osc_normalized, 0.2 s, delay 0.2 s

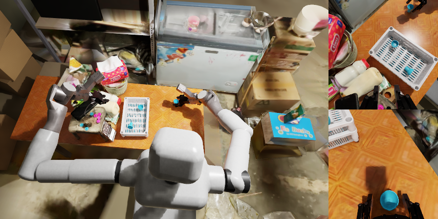R 578 -22 43, 26 66 -71, 93 -37 0, 58. L 412 385 303, 40 -42 -82, -72 -69 0, 29. Camera -125 30 1257, 46 2 -89, 7 -100 1

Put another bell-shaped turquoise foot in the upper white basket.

[-0.002, -0.001, 0.000, 0.004, 0.010, 0.001, 0.37, 0.000, 0.000, 0.000, 0.000, 0.000, 0.000, 0.15]
